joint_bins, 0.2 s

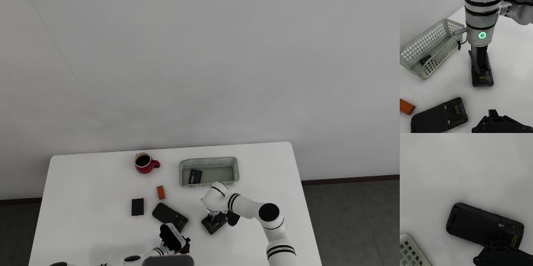R joints 75 106 22 49 87 -60 -4, 348 -79 31, 0 0 -100, -84 54 0, 0. L joints -25 -92 -24 -122 -11 58 141, 243 27 91, 35 -46 -82, -80 -61 0, 0. Camera 71 -19 1275, 49 -1 -87, -3 -100 0

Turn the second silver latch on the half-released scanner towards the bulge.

124 130 138 126 120 123 43 0 128 128 128 128 128 128 128 0
